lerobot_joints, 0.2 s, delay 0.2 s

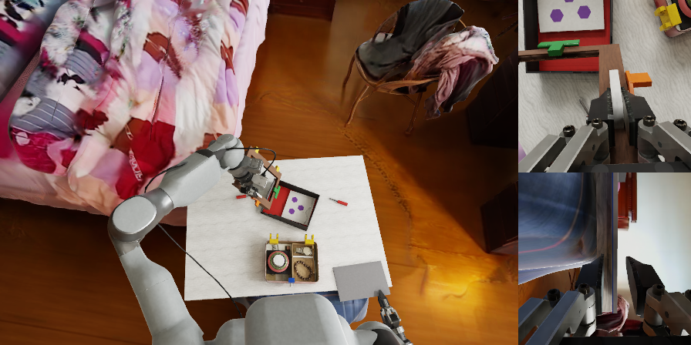R joints -115 51 25 69 -65 13 74, 171 -411 33, 98 21 0, 0 -1 100, 22. L joints -40 -66 85 -73 -39 15 68, 531 37 221, -9 -24 -97, -92 38 -1, 8. Camera 49 49 1391, 44 -2 -90, -6 -100 -1
{"right_j1.pos": -114.9, "right_j2.pos": 51.5, "right_j3.pos": 25.2, "right_j4.pos": 69.1, "right_j5.pos": -65.0, "right_j6.pos": 13.0, "right_j7.pos": 74.4, "right_grip.pos": 22, "left_j1.pos": -39.5, "left_j2.pos": -66.0, "left_j3.pos": 84.6, "left_j4.pos": -72.9, "left_j5.pos": -38.6, "left_j6.pos": 14.8, "left_j7.pos": 67.7, "left_grip.pos": 8}

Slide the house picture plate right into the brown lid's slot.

{"right_j1.pos": -114.5, "right_j2.pos": 51.6, "right_j3.pos": 25.2, "right_j4.pos": 68.6, "right_j5.pos": -65.2, "right_j6.pos": 12.9, "right_j7.pos": 74.7, "right_grip.pos": 0, "left_j1.pos": -39.5, "left_j2.pos": -66.0, "left_j3.pos": 84.6, "left_j4.pos": -72.9, "left_j5.pos": -38.6, "left_j6.pos": 14.8, "left_j7.pos": 67.7, "left_grip.pos": 0}
